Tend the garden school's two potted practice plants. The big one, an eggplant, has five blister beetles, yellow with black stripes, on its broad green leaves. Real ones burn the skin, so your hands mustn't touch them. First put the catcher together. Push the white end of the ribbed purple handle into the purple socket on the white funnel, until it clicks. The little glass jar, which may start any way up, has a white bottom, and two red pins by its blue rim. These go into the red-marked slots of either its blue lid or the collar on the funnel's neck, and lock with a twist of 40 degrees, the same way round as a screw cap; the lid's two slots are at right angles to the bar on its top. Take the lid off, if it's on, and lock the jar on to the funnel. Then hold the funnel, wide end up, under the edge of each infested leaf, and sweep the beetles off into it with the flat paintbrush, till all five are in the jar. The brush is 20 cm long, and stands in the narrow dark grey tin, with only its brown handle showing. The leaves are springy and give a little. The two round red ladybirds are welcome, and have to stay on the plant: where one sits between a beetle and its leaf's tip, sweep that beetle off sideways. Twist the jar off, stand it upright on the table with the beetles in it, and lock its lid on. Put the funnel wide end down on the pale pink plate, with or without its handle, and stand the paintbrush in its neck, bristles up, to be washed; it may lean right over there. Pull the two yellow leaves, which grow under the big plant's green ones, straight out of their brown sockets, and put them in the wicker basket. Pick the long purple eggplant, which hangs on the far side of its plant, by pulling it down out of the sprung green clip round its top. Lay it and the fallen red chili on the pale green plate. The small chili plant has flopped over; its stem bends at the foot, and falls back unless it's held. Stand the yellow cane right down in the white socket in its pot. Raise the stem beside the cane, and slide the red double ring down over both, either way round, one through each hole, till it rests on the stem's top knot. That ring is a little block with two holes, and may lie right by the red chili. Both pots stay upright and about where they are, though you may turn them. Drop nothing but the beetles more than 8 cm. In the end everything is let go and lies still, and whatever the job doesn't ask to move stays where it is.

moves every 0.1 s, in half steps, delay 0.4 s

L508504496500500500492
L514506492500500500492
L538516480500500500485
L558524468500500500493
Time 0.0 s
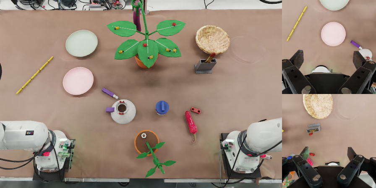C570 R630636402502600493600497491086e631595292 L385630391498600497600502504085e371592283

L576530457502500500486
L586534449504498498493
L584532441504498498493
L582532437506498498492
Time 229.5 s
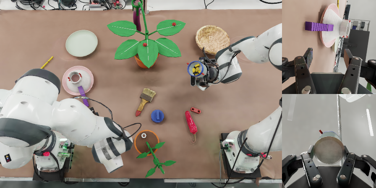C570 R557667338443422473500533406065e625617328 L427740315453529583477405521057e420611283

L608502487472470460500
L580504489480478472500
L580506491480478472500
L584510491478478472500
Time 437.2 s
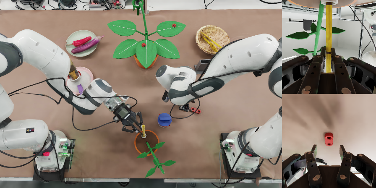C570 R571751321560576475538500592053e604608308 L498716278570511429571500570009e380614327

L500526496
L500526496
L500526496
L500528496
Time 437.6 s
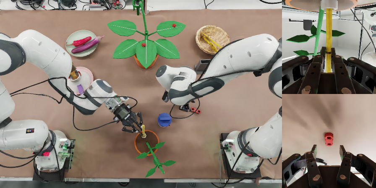C570 R571751321560576475538500592053e604608308 L498718278570511429571500570009e381616329

L500526496
L500524496
L500520496
L500516496
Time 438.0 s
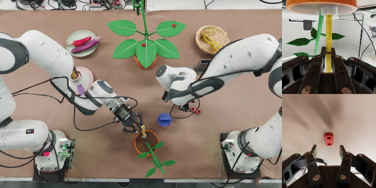C570 R571751321560576475538500592053e604608308 L498720278570511429571500570009e382618331

L500512496
L500510496
L500510496
L500510496
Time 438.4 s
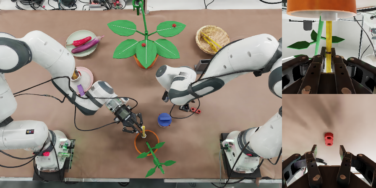C570 R571751321560576475538500592053e604608308 L498722278570511429571500570009e382620332

L500508496
L498508496
L498508498
L500500500
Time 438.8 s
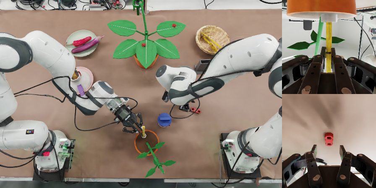C570 R571751321560576475538500592053e604608308 L498723278570510429571500570009e382621333

L500500500500500500491
hold
hold
R502502498 L500500500500500500514
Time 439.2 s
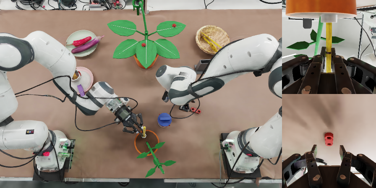C570 R571751321560576475538500592053e604608308 L498723278570508429571501570009e382623334

R506506498 L500500500500500500506
R512514494 L500500500500500500521
R520524492 L500498500500500500511
R528534490 L502494502500500500528
R534540492502498500500 L502494504500500500516
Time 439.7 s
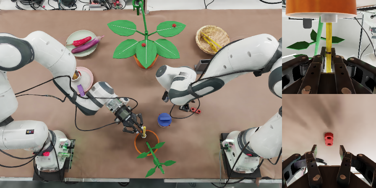C570 R571751321560576475538500592053e604608309 L498723278570509429571501570014e382623334

R534542494 L502494504500500500515
R532542494 L502494504
R524536496 L502494504
R516530498 L502494504
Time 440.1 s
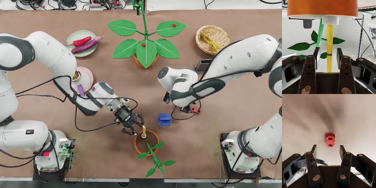C570 R573753319559577475538501592053e604608309 L498724277570508429571501570037e383623335

R508524502 L496494508
R502518504 L490494512
R500516506 L474492526
R498516506 L460490540
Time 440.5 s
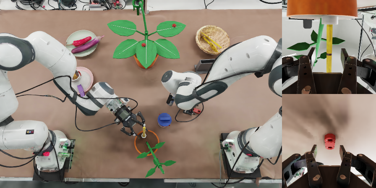C570 R578757318559577476538500593053e605608309 L498724277570508429571501570046e382623335

R498516506 L442484554498498500500
R498516506 L430480563498496500500
R500516506 L426476541502490498500
R500516506 L422476515506484496500
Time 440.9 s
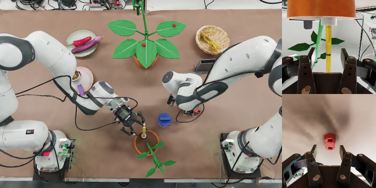C570 R579758317559577476538500593053e605608309 L497724279570509429572500570046e382623335

R498516504 L426476469514476490500
R498516502 L432476438520468486500
R496516500 L441474416522462484500
R496516500 L445480410524458484500e488442446
